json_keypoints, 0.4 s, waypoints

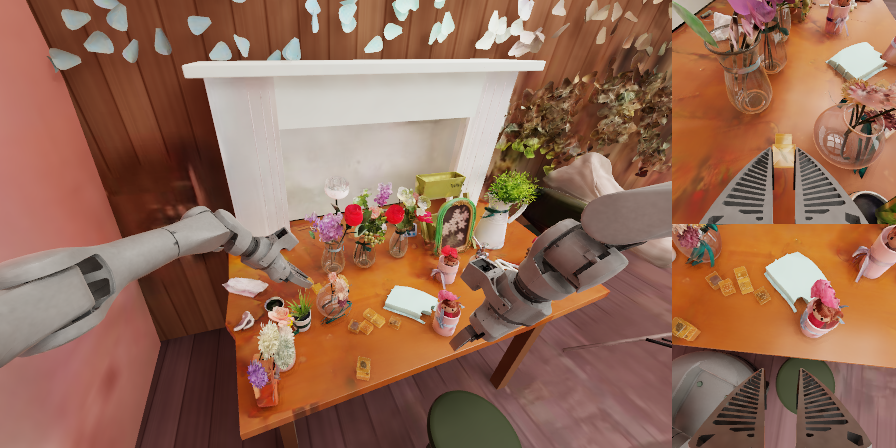R 427 -269 122, 25 11 -96, 43 -90 0, 42. L 679 117 63, 30 -52 -80, -86 -50 0, 28. Base. Camera 50 24 681, 84 0 -54, 0 -100 0
{"right": {"points": [397.9, -282.7, 237.0, 414.2, -240.8, 121.4, 440.7, -297.3, 121.6]}, "left": {"points": [642.9, 180.0, 158.3, 658.7, 105.0, 62.9, 699.9, 129.0, 62.8]}, "base": [0.0, 0.0, 0.000]}

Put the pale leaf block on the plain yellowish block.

{"right": {"points": [397.5, -282.8, 236.6, 413.5, -239.9, 121.2, 440.7, -297.6, 121.1]}, "left": {"points": [654.6, 156.6, 141.9, 674.3, 84.4, 45.7, 709.9, 106.3, 45.7]}}
